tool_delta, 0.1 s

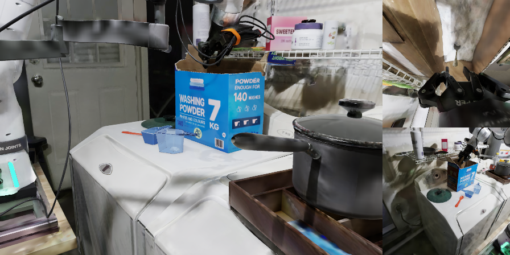R 72 40 1101, -18 82 55, -86 15 -49, 45. Camera 307, 0 24 97, 100 0 0

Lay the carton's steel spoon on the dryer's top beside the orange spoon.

R499499505497499499499
